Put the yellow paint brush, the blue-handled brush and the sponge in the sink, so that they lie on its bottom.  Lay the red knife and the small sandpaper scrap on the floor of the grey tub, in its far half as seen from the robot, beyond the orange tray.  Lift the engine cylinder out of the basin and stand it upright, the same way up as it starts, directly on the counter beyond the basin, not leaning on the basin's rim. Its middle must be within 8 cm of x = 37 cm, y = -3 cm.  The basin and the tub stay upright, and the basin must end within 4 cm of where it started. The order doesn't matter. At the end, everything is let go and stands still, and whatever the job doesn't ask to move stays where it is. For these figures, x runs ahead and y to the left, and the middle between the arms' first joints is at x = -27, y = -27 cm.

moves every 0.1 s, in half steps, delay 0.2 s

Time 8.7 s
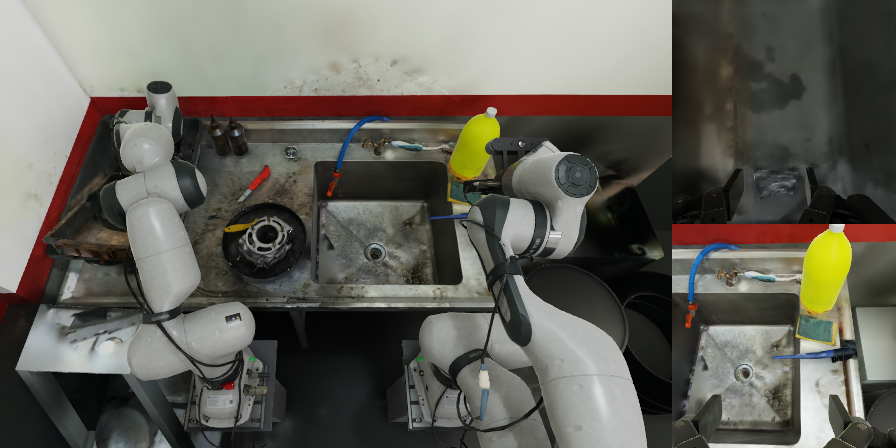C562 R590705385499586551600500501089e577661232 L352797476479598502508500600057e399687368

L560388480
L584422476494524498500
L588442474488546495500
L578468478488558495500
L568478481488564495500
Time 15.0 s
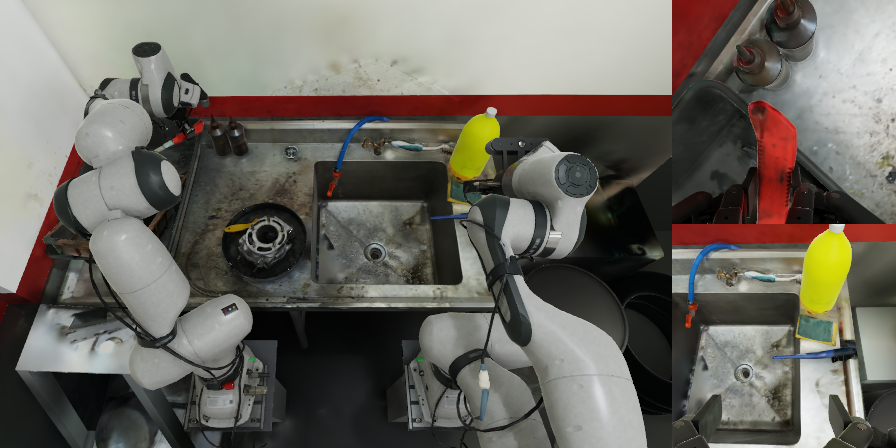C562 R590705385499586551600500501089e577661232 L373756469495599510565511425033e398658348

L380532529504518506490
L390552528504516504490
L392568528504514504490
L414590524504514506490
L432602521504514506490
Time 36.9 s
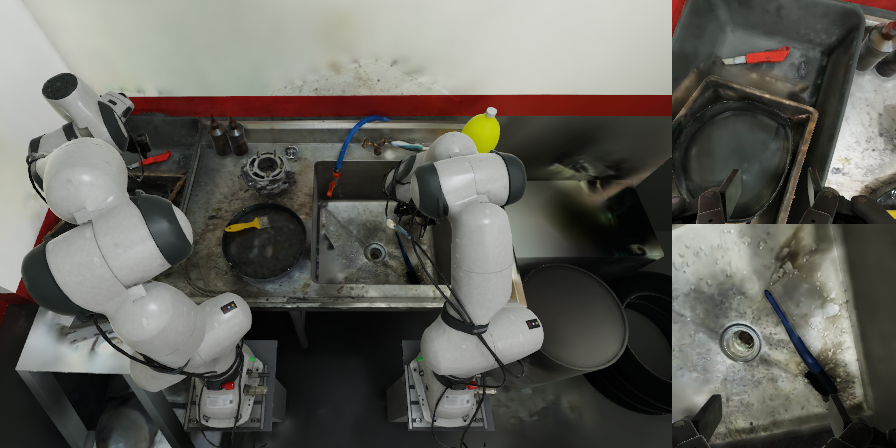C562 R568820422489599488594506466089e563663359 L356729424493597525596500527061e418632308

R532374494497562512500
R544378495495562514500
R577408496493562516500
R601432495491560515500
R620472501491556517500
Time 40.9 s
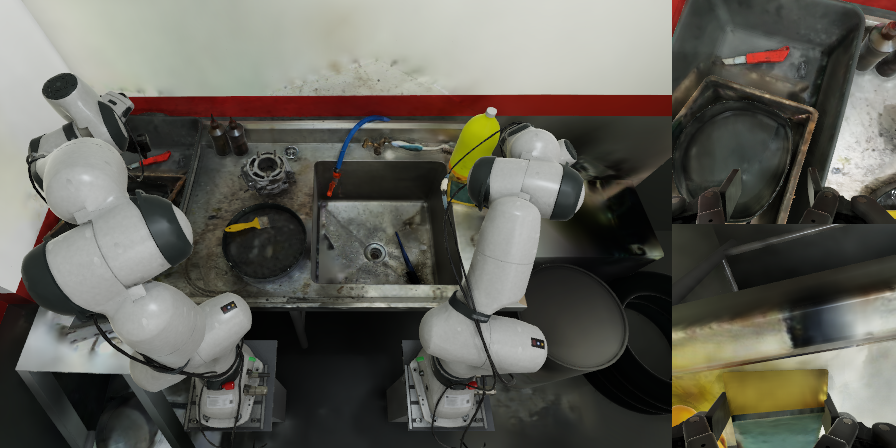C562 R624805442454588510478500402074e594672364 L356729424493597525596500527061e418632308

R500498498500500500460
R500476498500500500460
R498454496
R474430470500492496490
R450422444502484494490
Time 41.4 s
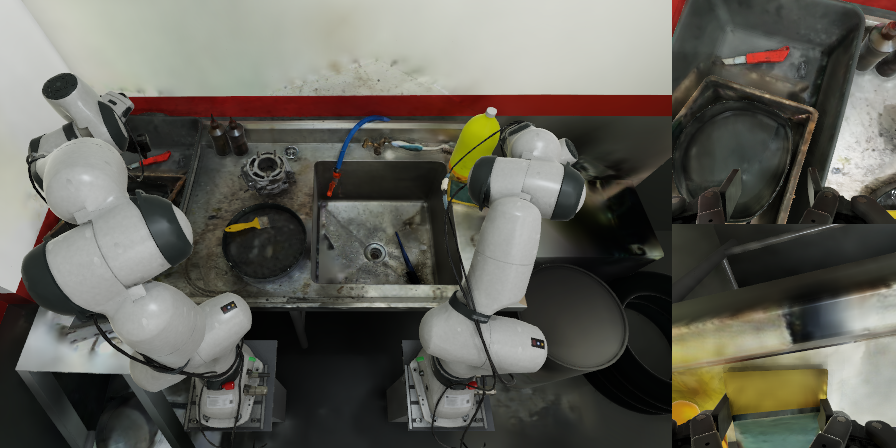C562 R624803442454588510478500402071e593669362 L356729424493597525596500527061e418632308

R420450418503476490490
R413478405503470486490
R402504409503464486490
R395502424505462486490
R385498454503460488490
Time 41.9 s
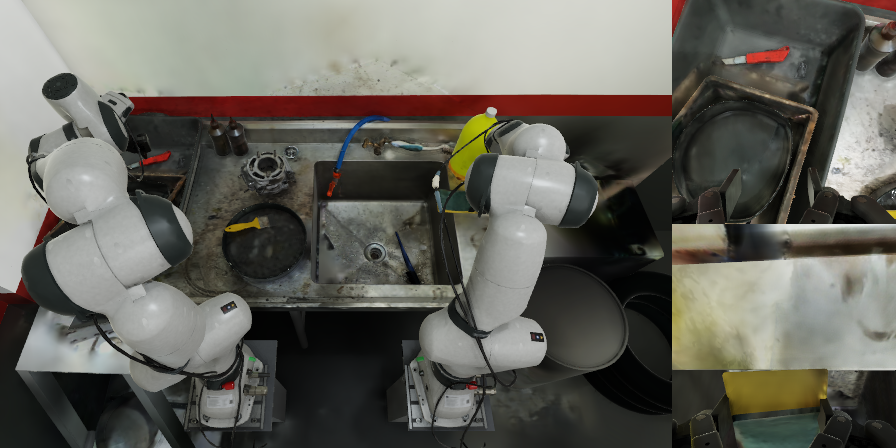C562 R607790425459591503500503400071e584651349 L356729424493597525596500527061e418632308

R378500469503458486490
R372502499501454488490
R375502511499452488490
R382506528497450492490
R383514536497450492490
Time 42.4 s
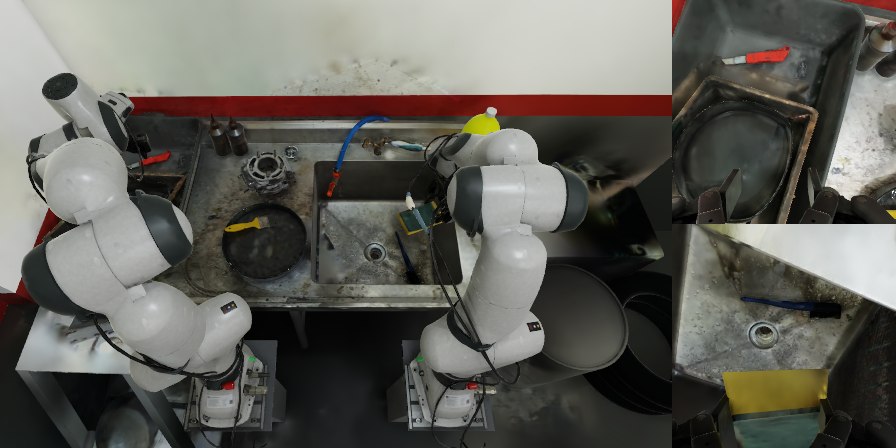C562 R574790416470595491541504409071e572645340 L356729424493597525596500527061e418632308

R395548535494450496490
R403574531492448495490
R430604527490450497490
R446614526492450499490
R467624518490452501490
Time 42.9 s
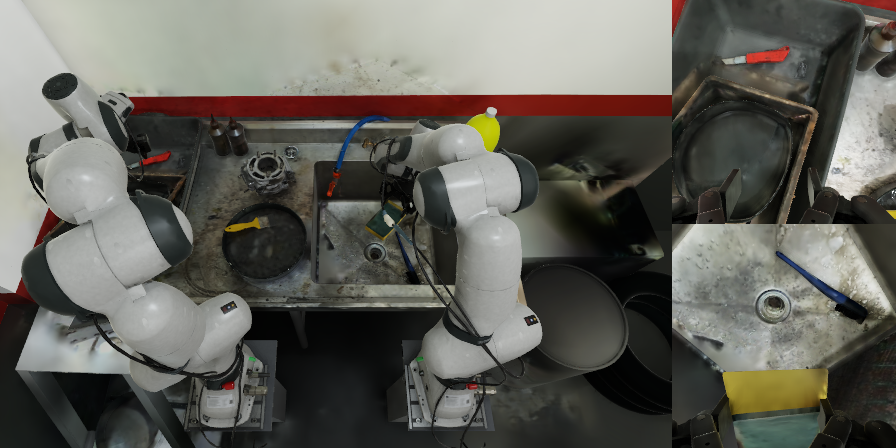C562 R545802422484595475580498439070e560656352 L356729424493597525596500527061e418632308

R477628512490454503490
R487630511488456503490
R493628510488460505490
R499630508488464505490
R499630508490466505490
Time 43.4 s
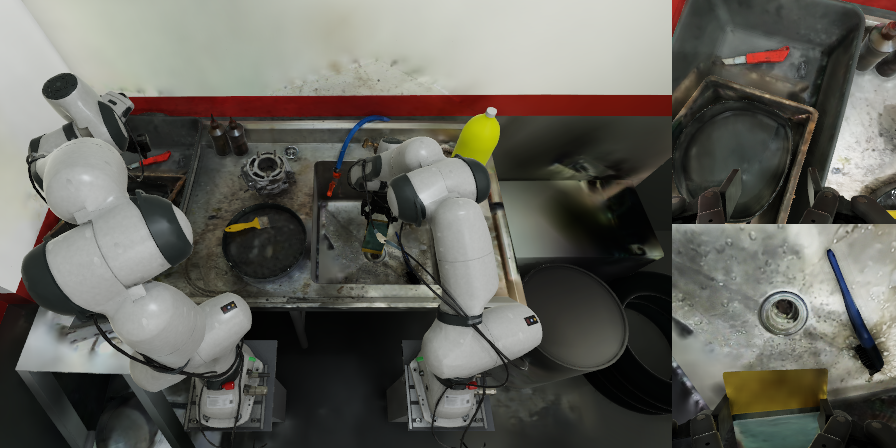C562 R538835424496592462598496480070e553685369 L356729424493597525596500527061e418632308

R501624508490472505490
R497618508490476503490
R499592508494486504490
R499570508
R500540506
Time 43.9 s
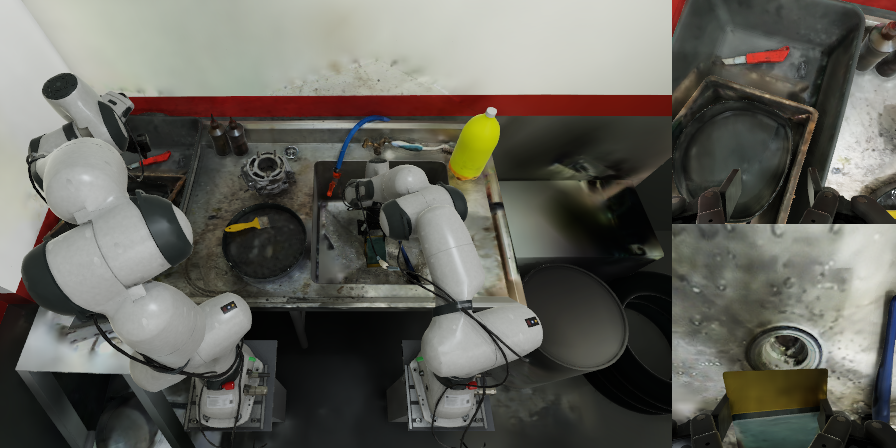C562 R538867424504588453600500507070e553719374 L356729424493597525596500527061e418632308

R500528504
R498516502
R498506502
R500498500
hold
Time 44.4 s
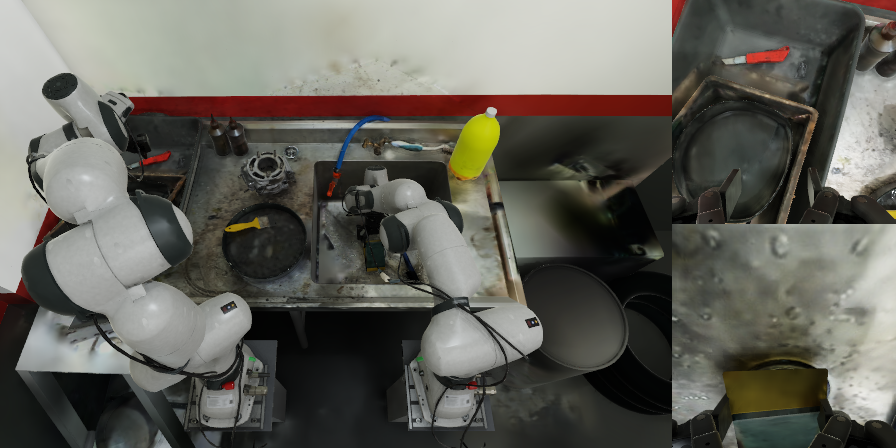C562 R538877425503588453600501508070e554733372 L356729424493597525596500527061e418632308

hold
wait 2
R500498500500500500519
R500498500500500500519
R500496500500500500519
R500498500500500500513
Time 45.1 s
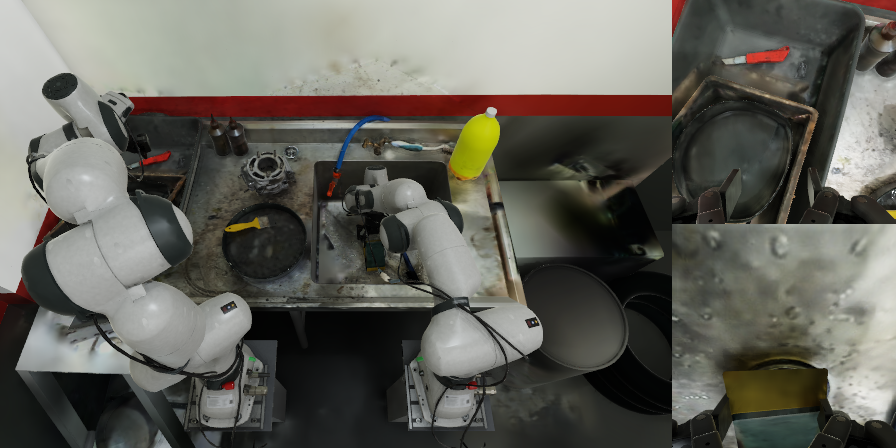C562 R538876425503588453600500508073e554733372 L356729424493597525596500527061e418632308

R500474500
R500452500
R500404500502492504500
R500378498503484510500
R500362496505478514500
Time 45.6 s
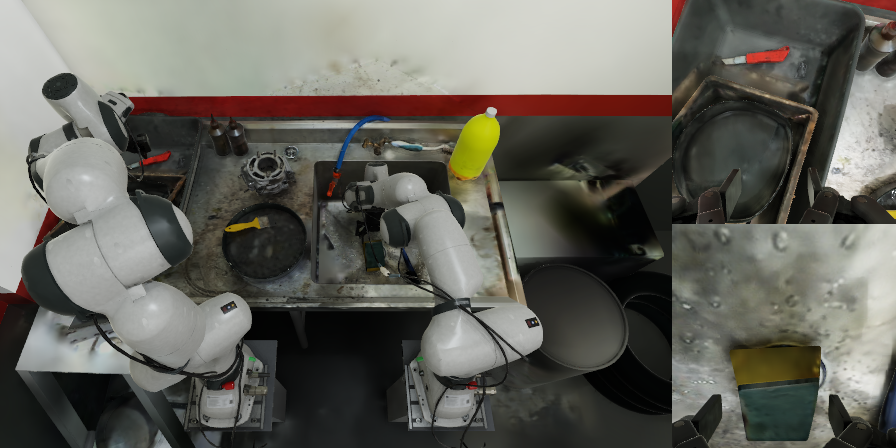C562 R538869426503588453600501509089e554723373 L356729424493597525596500527061e418632308

R502362494507476517500
R502368494509472519500
R498366494509468521500
R490366495509466521500
R484368495511464521500
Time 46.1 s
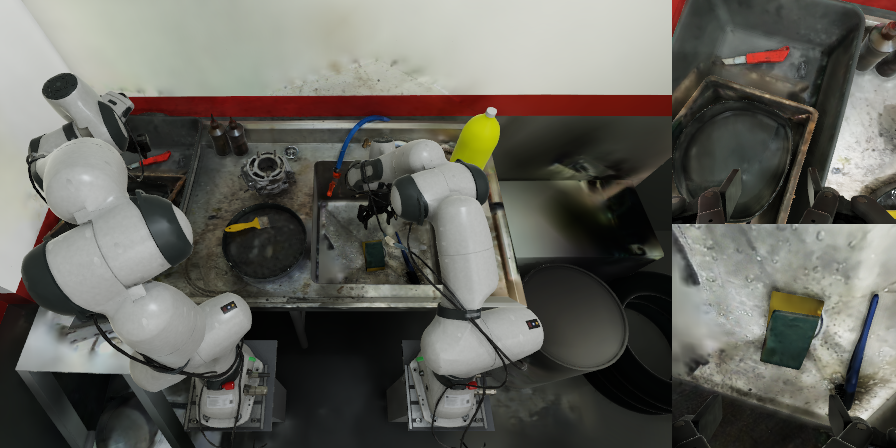C562 R537833426501591458594514532089e557687371 L356729424493597525596500527061e418632308

R471372490511460521500
R459374489512460523500
R439384486513458521500
R427392485513458521500
R405410481513456521500
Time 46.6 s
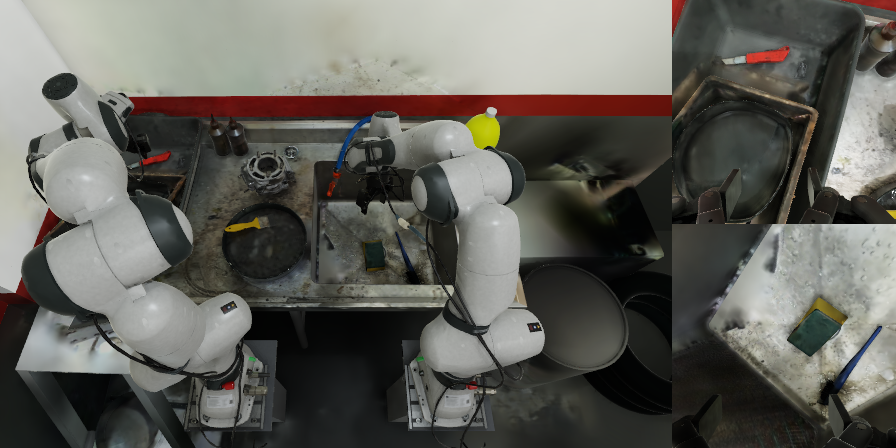C562 R529798424496595468571525566089e561661357 L356729424493597525596500527061e418632308

R395422480513456521500
R381446477515458519500
R373460479517458517500
R367480476515458517500
R369488478515458515500
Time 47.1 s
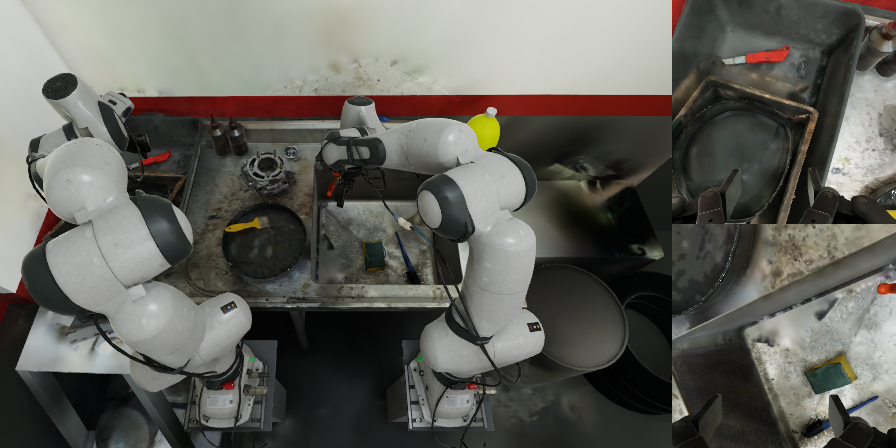C562 R502776419491597477533524591089e559650346 L356729424493597525596500527061e418632308

R369498484515460513500
R365504484515462513500
R365508482513466511500
R367506484513468509500
R365508484514470507500
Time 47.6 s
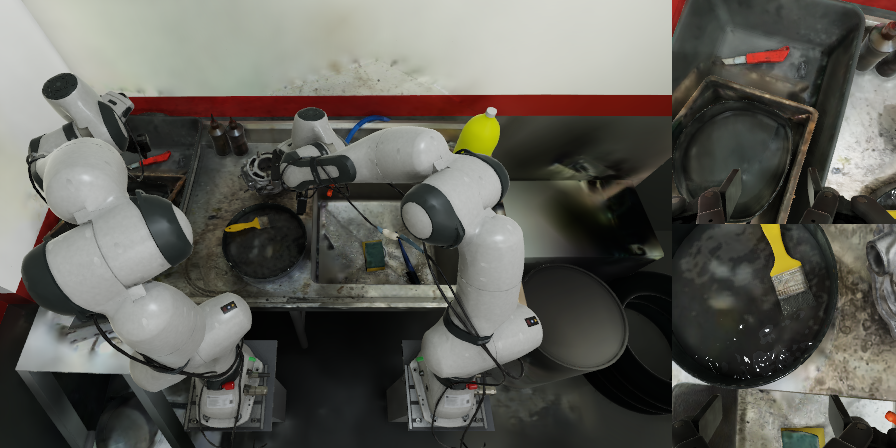C562 R466774412485598487493512599089e550653345 L356729424493597525596500527061e418632308

R363512484512472507500
R379522487508480505500
R392528490506488502500
R444536500
R482540503
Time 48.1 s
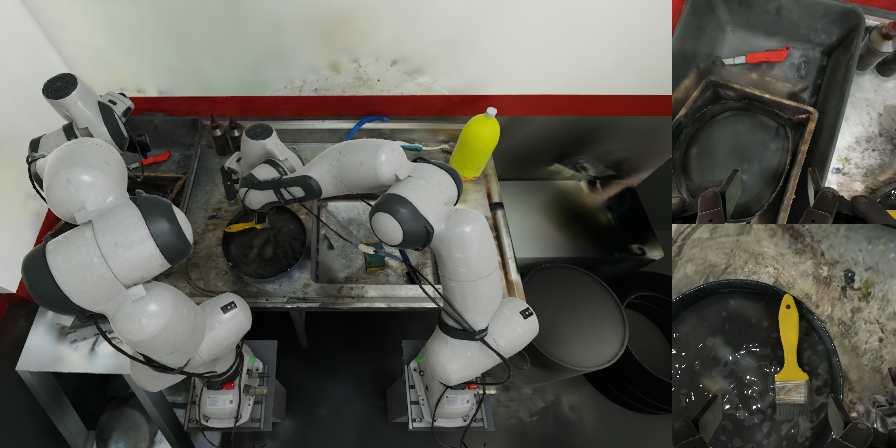C562 R432777406482598492468501595089e536664349 L356729424493597525596500527061e418632308

R507526509
R502508506
hold
hold
hold
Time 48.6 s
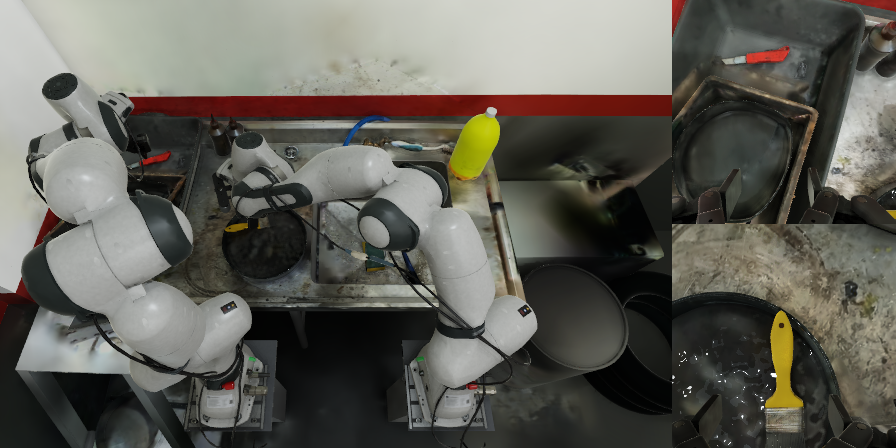C562 R428783406482598493467500594089e532670351 L356729424493597525596500527061e418632308

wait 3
R496516502500498500460
R492532505500496500460
R488554505500494500460
R486562505500494502460
R488550503500498502469
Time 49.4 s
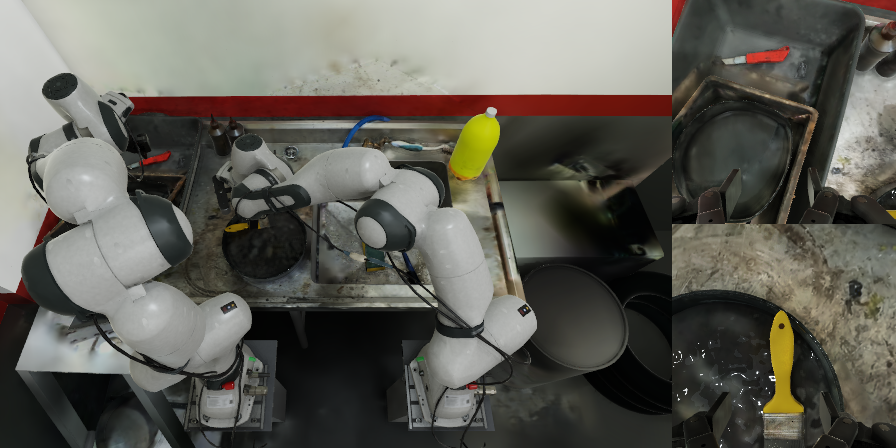C562 R427788406482598492465501594072e530673351 L356729424493597525596500527061e418632308

R492536503502500500478
R494522502502500498488
R492520497
R496512502
R500504504
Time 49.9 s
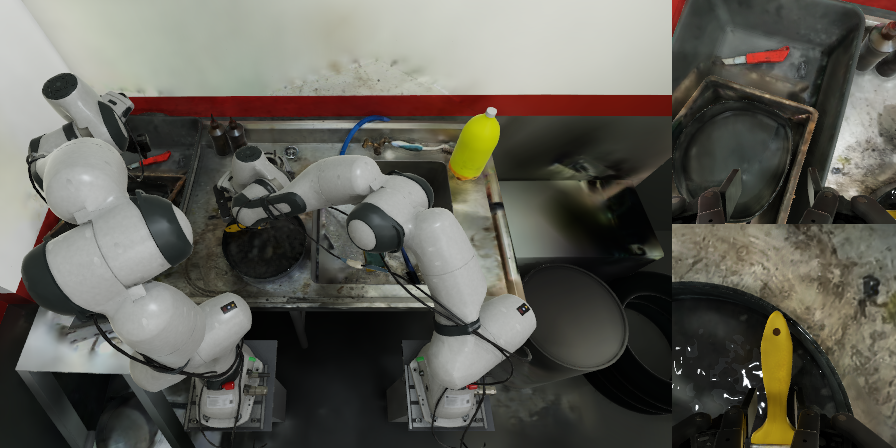C562 R425799406482598492463501593036e527680353 L356729424493597525596500527061e418632308

R500498504
hold
hold
hold
hold
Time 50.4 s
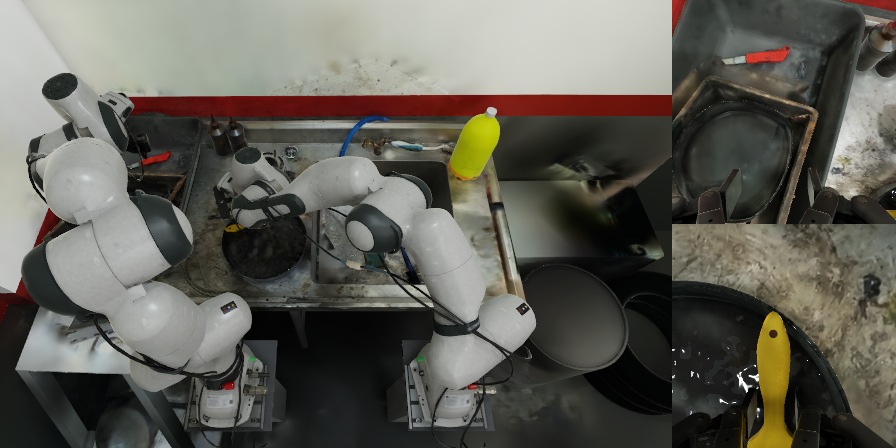C562 R424800407482598492464501593036e526682354 L356729424493597525596500527061e418632308

R500498500500500500464
R500498500500500500464
R502498500500500500467
R502498498500500500476
R502498498500500500480
R500498498500500500480
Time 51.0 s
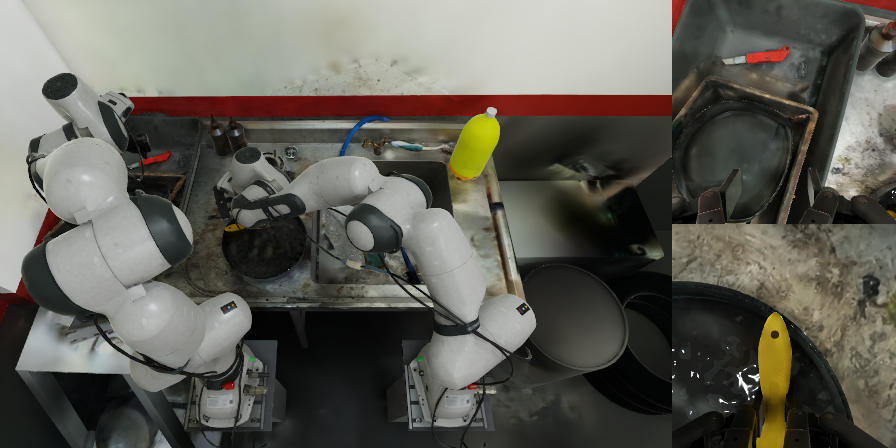C562 R424800407482598492464501593020e526681354 L356729424493597525596500527061e418632308

R500476500500500500480
R500456500
R532428502498508500490
R564420503496514498490
R606442506496522496490
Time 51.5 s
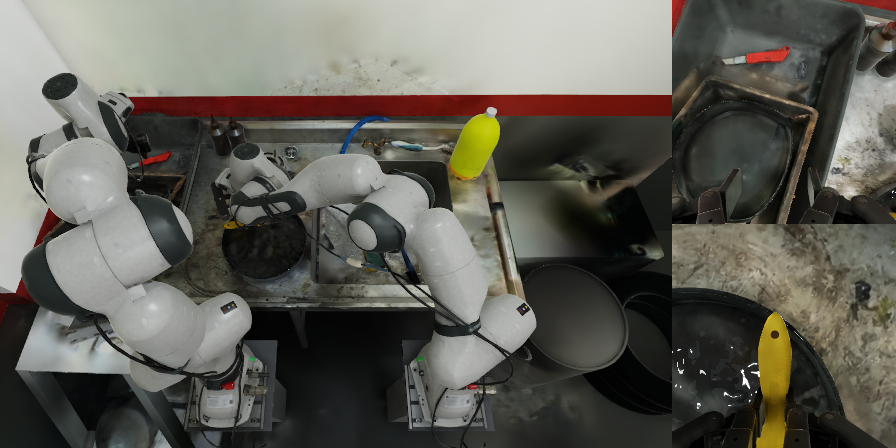C562 R425793407482598493465500594020e529677353 L356729424493597525596500527061e418632308

R622468503496528496490
R630492503496532496490
R630494507496536496490
R628494507496540496490
R626496507496542496490
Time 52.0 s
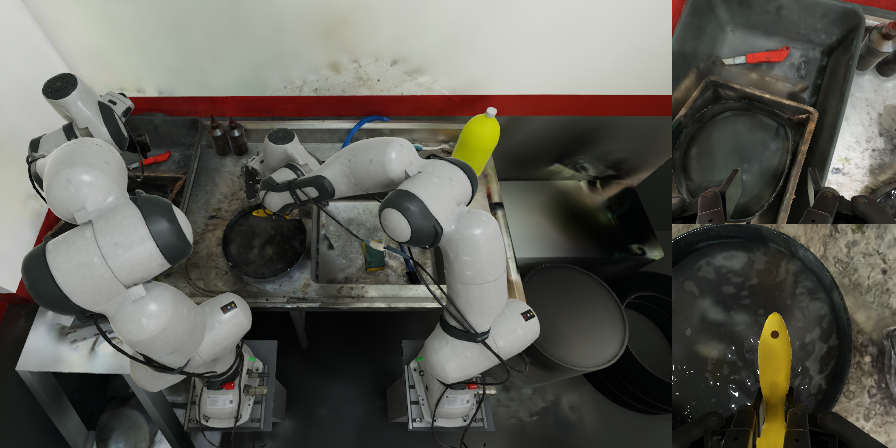C562 R454782410485599493489505599020e543658347 L356729424493597525596500527061e418632308

R626512507496542494490
R624520509496544494490
R614544508498546494490
R610562508498546494490
R592586507498546494490
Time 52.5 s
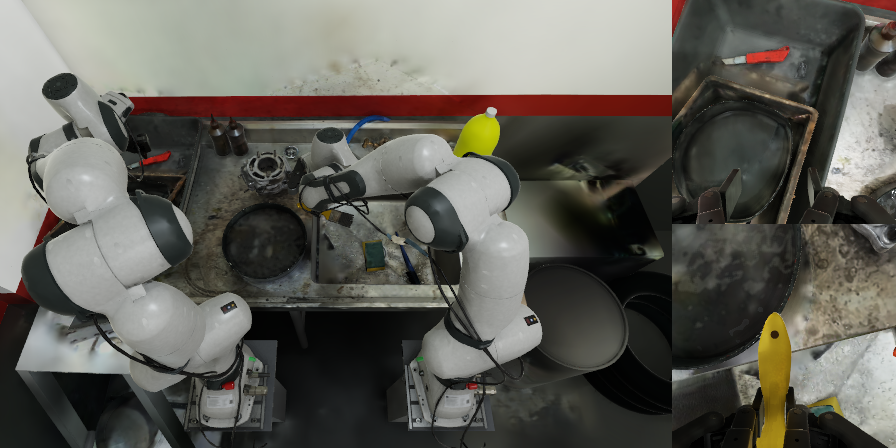C562 R488785412489599495530508595020e553649342 L356729424493597525596500527061e418632308

R576598509498548494490
R555614510500546494490
R545620509500544494490
R529624508502544494490
R523626510502544494490
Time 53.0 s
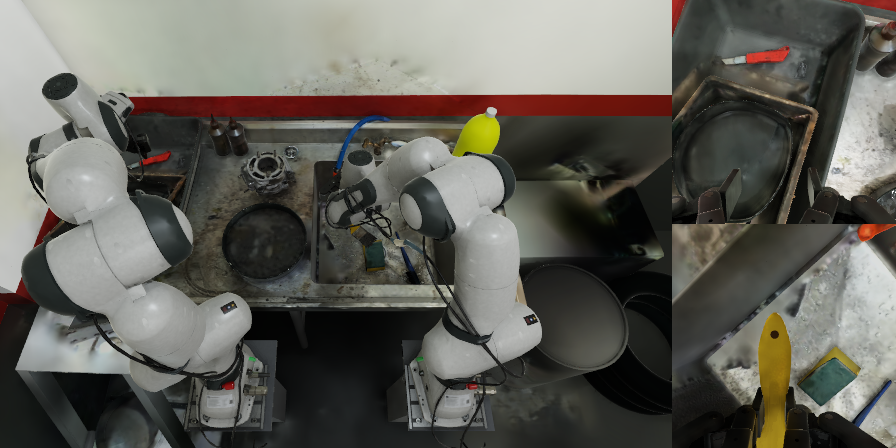C562 R510810413494600496568507573020e552657350 L356729424493597525596500527061e418632308

R511628509502540494490
R505630508500538496490
R501630512502536496490
R499628512502532496490
R499622508502526496490
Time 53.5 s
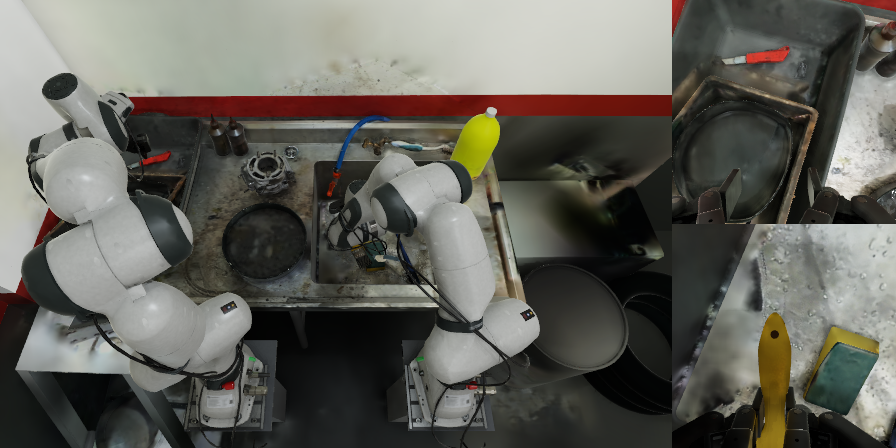C562 R514844413497600498591503542020e542680362 L356729424493597525596500527061e418632308

R497614508502522496490
R501586512502512498490
R499564510
R499538510
R500528506
